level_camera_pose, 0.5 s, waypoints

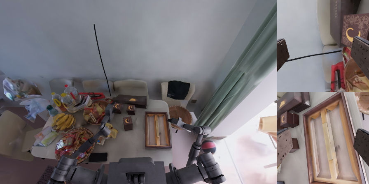R 295 1047 555, -36 72 59, 82 55 -17, 78. L -258 1058 749, 19 32 93, -6 95 -32, 78. Camera 1303, -1 75 66, 100 1 0
R574762389464572559582555483078 L436764437519532593494595468078

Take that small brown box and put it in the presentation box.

L437794441519534592493594467078
